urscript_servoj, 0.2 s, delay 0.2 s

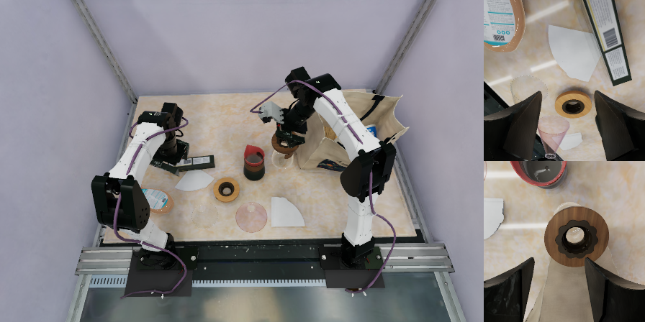R joints 24 113 120 -83 -21 -63, 356 -114 204, 3 41 -91, 100 -2 3, 62. L joints -9 91 81 -76 -13 -79, 287 269 146, 8 21 -97, 95 -32 1, 64. Camera -172 16 942, 51 4 -86, 0 -100 -4
servoj([0.4209, 1.9743, 2.0868, -1.4518, -0.3632, -1.0976]) # right
rq_move(73) # right
servoj([-0.1490, 1.5968, 1.4145, -1.3231, -0.2305, -1.3840]) # left
rq_move(69) # left

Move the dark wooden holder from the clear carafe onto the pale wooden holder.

servoj([0.4358, 1.9808, 2.0426, -1.4460, -0.3662, -1.1089]) # right
rq_move(70) # right
servoj([-0.1490, 1.5968, 1.4145, -1.3199, -0.2305, -1.3840]) # left
rq_move(67) # left
